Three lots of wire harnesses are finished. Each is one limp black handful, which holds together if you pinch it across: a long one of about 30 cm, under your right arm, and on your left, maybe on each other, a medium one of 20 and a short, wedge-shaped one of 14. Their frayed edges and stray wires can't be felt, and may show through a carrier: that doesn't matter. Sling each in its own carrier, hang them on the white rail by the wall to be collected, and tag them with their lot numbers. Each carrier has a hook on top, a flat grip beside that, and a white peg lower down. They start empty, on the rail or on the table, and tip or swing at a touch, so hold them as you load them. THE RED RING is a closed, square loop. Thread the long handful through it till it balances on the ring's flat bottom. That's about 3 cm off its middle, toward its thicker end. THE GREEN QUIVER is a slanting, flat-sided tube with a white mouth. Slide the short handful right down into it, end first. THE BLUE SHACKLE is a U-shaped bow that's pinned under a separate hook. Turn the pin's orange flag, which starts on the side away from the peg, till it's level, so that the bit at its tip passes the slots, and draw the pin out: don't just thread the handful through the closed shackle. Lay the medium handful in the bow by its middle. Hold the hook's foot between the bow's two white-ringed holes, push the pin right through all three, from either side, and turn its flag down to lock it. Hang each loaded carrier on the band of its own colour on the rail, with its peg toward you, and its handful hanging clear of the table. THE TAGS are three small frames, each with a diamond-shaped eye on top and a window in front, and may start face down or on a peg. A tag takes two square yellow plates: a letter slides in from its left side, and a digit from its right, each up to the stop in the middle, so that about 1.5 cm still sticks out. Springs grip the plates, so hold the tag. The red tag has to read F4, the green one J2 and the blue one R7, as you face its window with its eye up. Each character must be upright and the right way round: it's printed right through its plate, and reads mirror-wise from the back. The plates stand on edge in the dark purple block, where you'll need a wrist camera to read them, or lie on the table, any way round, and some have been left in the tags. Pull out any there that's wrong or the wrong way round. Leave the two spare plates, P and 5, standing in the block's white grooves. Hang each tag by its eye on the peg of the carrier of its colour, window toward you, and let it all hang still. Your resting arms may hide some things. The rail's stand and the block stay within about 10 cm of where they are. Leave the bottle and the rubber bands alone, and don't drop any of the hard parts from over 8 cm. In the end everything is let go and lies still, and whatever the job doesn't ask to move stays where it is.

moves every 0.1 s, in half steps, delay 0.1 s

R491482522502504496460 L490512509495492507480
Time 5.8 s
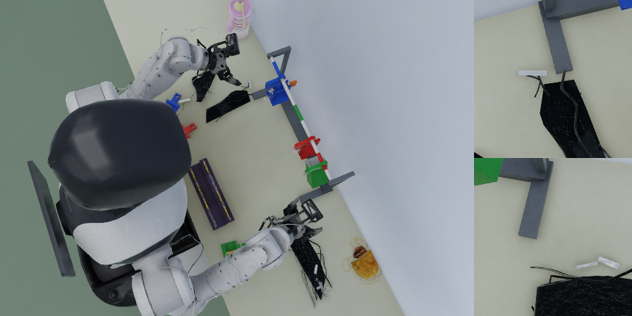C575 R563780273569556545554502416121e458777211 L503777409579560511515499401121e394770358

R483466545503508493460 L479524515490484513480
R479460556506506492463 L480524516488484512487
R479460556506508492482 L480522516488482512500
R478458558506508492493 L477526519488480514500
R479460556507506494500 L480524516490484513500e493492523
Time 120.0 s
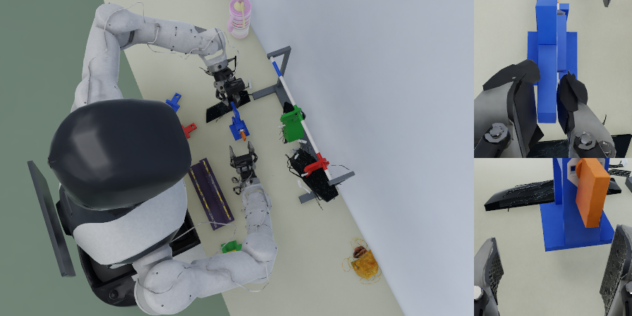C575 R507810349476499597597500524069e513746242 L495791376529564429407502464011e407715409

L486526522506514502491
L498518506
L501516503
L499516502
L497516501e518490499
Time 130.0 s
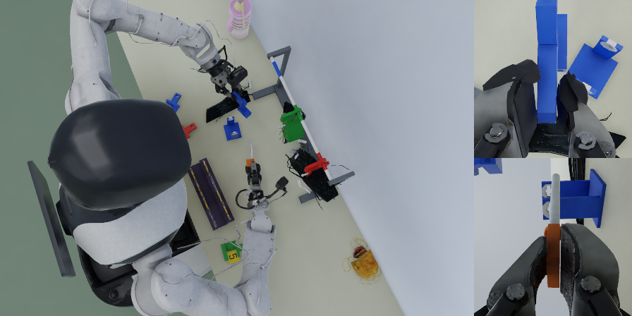C575 R516817328493510599502599490008e506755211 L499781382554569452432503427011e397698410

L518468503498464499491
L520468504501464498491
L518468503501464498491
L518466503501464498491
L516468502500464500491
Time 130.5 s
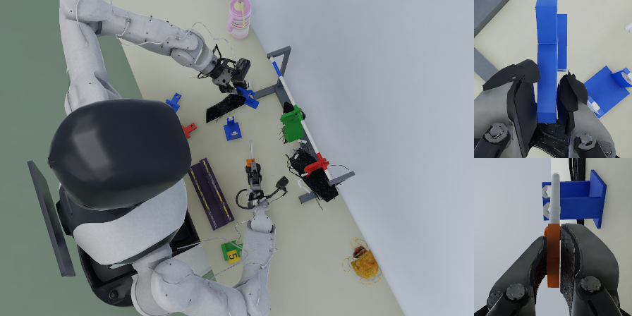C575 R517817328494510599502599490008e506755211 L504774385568569474462504408011e389699408

L516468502498464499491
L518468503499464497491
L518468503501464498491
L517468501500466500491
L517468501500466500491
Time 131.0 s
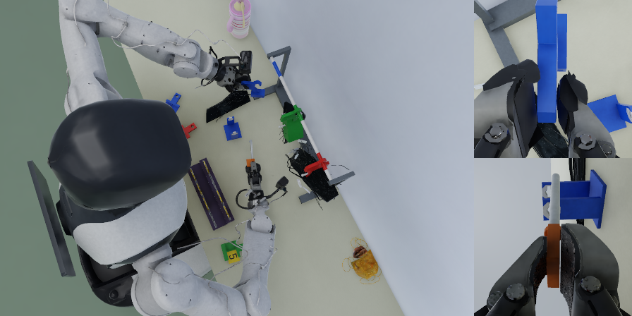C575 R517817328494510599502599490008e506755211 L509767387573569500497503400011e391698409

L519468501500466500491
L520468500500466500491
L521468502503466499491e556500506
L529472503503474499491e554502505
L530486502498482499491
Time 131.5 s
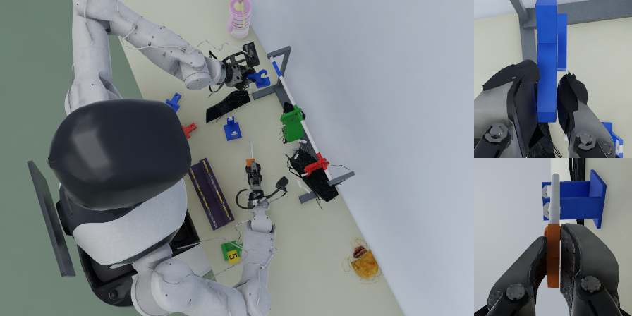C575 R517817328494510599502599490008e506755211 L514759390569569524530504405011e402696410

L523490507500488500491
L518494508
L518496508
L517498507
L515498506
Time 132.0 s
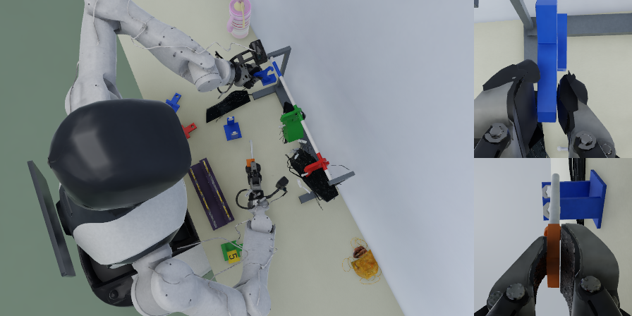C575 R517817328494510599502599490008e506755211 L520757391567569529537504407011e409695410

L513498505
L513498505
L516498504
L510498502
hold
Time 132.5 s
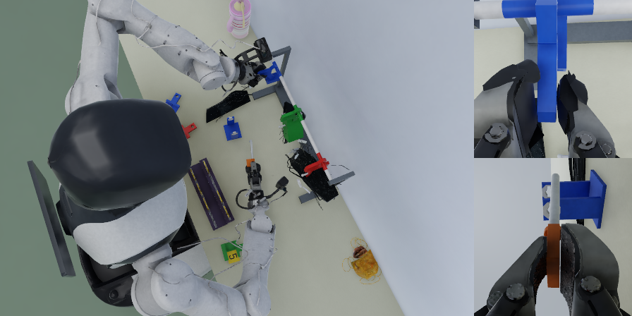C575 R517817328494510599502599490008e506755211 L523757393567569529537504407011e412695410

hold
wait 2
L511504505499500497491
L520506510497500497491
L513504510
L508504506
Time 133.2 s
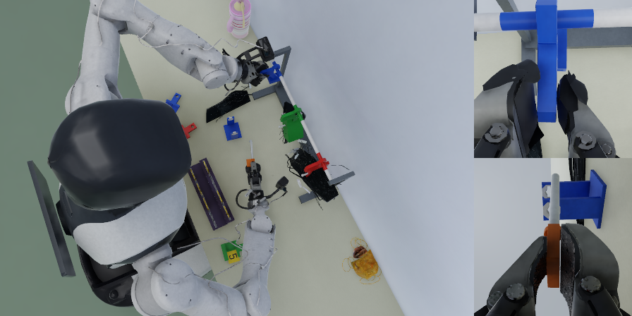C575 R517817328494510599502599490008e506755211 L525757394568568528537502407011e413695410

L507508503499500497491
L506512502
L501514503
L500512500
L500512500
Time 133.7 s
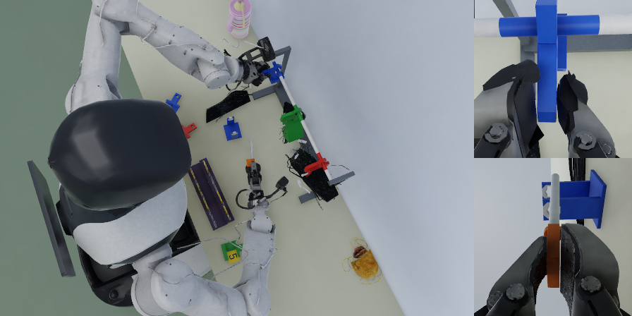C575 R517817328494510599502599490008e506755211 L526760394568568528537501407011e414696410

L500514500
L500514500
L498510499
L498506499
L498504499
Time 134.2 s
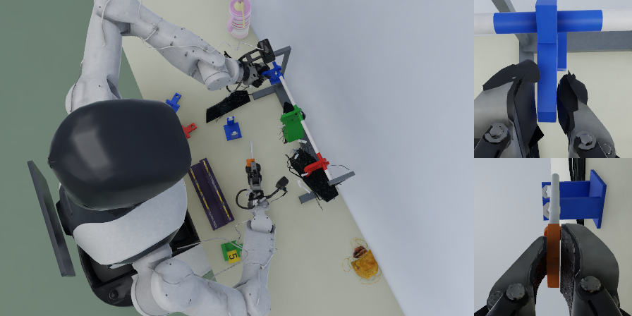C575 R517817328494510599502599490008e506755211 L527762394569567528537501407011e414697410

hold
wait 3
L498502499500500500525
L498502499500500500525
L500500500500500500519
hold
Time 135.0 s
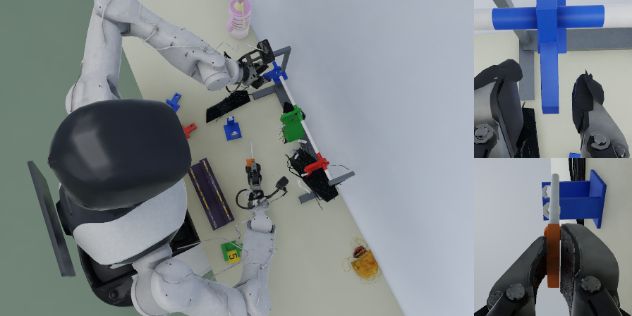C575 R517817328494510599502599490008e506755211 L526762394568568528537501407032e414697410

hold
hold
hold
L482480492
L461462484
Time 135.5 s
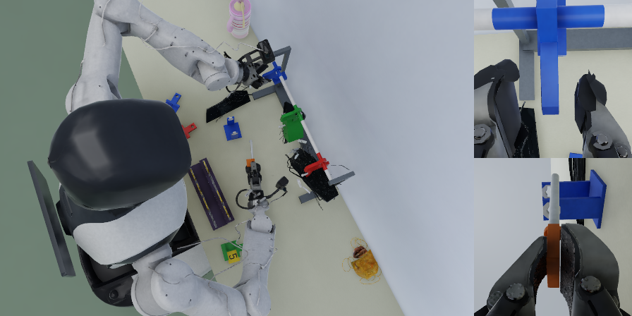C575 R517817328494510599502599490008e506755211 L526762394568568528537501407034e413697410

L455474488498500504540
L457494493496500509540
L463528506492498514540
L470550516490496520535
L475550518492496518523
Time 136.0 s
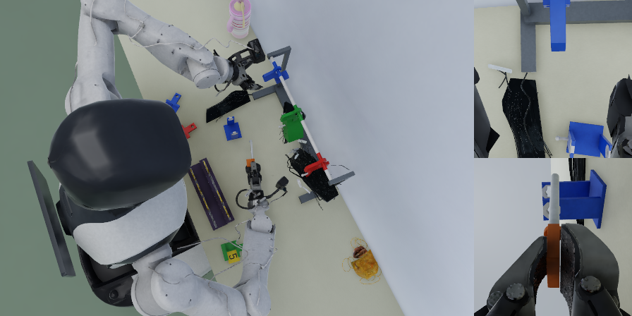C575 R517817328494510599502599490008e506755211 L516761392562574525537500407084e406696410

L479552519493496517510
L476562520490498520500
L476570522491496522500
L477568525491496522500
L476570522489498521500
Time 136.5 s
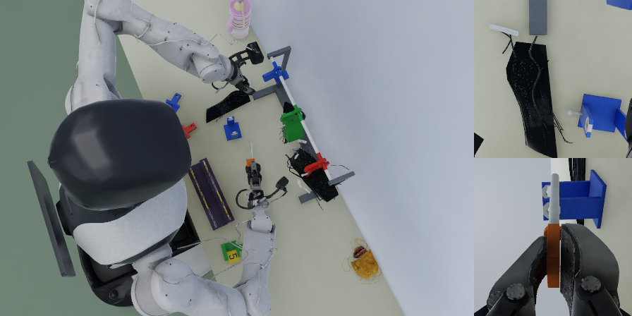C575 R517817328494510599502599490008e506755211 L510776397548586520540499408100e408697411

L474568526491496522500
L474570522491496522500
L476568522491496522500e522524498
L475568524491496522500e522528498
L481568520488496523500
